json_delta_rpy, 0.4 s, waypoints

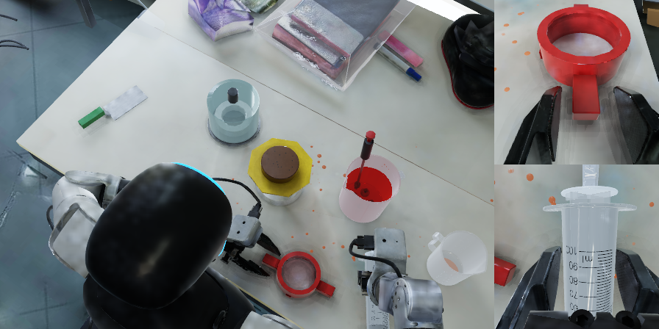R 227 -237 36, 35 13 -93, 41 -91 2, 38. L 168 -57 14, 3 -90 -43, -100 -3 1, 37. Camera -79 -151 927, 39 22 -89, 50 -87 0

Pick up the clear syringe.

{"right": {"position": {"x": 16.0, "y": 32.7, "z": 89.1}, "rotation": {"roll": 14.6, "pitch": -22.2, "yaw": 3.5}, "grip": 0.00}, "left": {"position": {"x": 3.8, "y": 15.3, "z": 25.2}, "rotation": {"roll": -1.1, "pitch": -1.0, "yaw": 0.3}, "grip": 0.49}}
